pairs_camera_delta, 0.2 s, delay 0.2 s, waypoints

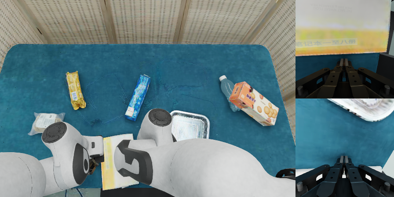R -24 240 827, -18 57 80, 26 81 -52, 1. L -218 266 811, 11 53 84, 16 82 -55, 1. Camera 880, 1 -37 -93

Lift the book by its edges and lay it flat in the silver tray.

R: position x=-2 y=-2 z=+1 rotation rx=+0.1 ry=-0.1 rz=+0.0 grip=-1 | L: position x=+1 y=-1 z=+1 rotation rx=+0.4 ry=+0.1 rz=+0.6 grip=-1
